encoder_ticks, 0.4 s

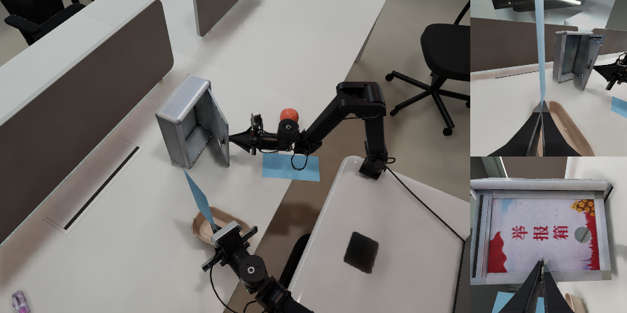R joints 29 112 41 73 3 90, 438 -62 136, 89 46 -1, -1 -1 -100, 5. L joints -9 50 8 36 10 2, 304 223 164, 94 -33 -12, -33 -94 1, 1. Camera 104 419 956, 30 -44 -85, -83 -56 0
2383,3328,2512,2873,2077,3072,5,1943,2615,2141,2457,2165,2068,1

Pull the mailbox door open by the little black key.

2185,3313,2497,2877,1654,3080,0,1660,3056,2304,2769,1906,2057,0
